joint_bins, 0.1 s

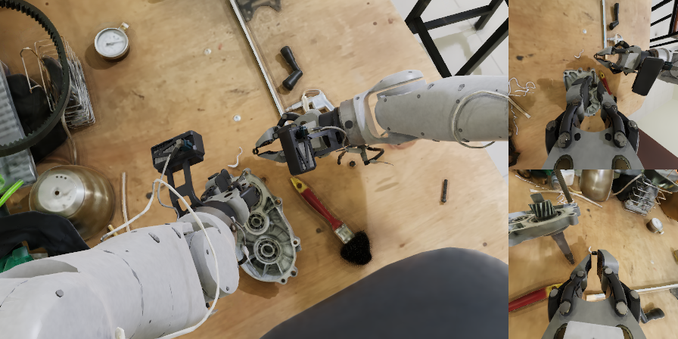R joints -7 -48 -40 -72 -46 -13 -37, 448 -110 64, 26 87 -42, 95 -14 29, 10. L joints -43 -101 63 -112 -104 -8 23, 389 -41 159, 44 -44 -78, -15 -89 42, 8. Camera 194 28 1017, 23 -11 -97, -44 -90 0

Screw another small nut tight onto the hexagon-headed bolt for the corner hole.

128 128 128 128 128 128 128 0 132 132 126 129 133 133 129 0
